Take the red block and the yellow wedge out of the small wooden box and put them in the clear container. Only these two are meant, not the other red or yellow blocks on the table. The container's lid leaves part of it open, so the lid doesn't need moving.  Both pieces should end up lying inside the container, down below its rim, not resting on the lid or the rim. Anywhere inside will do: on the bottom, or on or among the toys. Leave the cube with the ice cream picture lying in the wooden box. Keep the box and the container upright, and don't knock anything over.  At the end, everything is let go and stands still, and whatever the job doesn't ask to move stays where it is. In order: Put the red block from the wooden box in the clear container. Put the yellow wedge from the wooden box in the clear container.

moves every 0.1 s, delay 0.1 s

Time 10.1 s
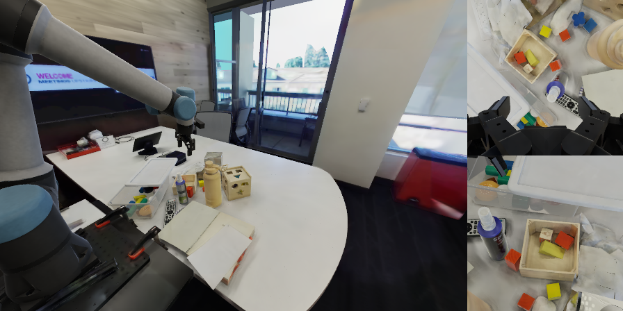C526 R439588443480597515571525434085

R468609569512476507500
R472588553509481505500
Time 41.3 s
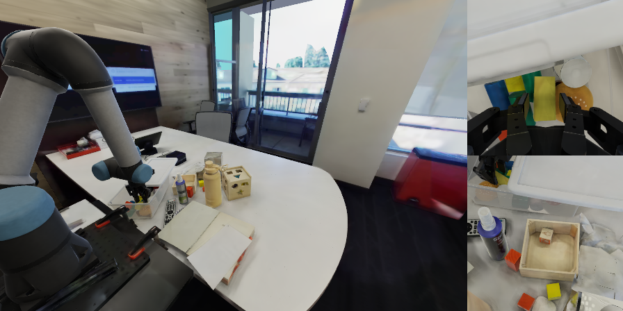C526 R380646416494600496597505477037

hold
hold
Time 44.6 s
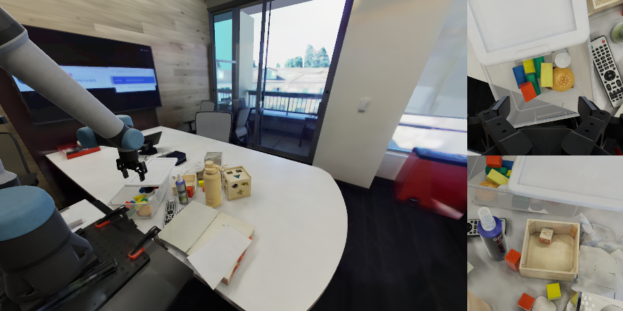C526 R380612417494600497597505477085

hold
hold
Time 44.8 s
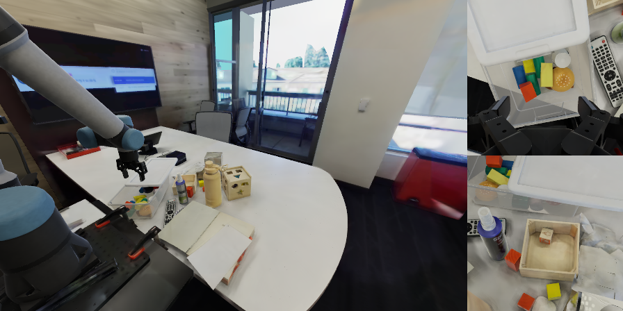C526 R380612417494600497597505477085

done
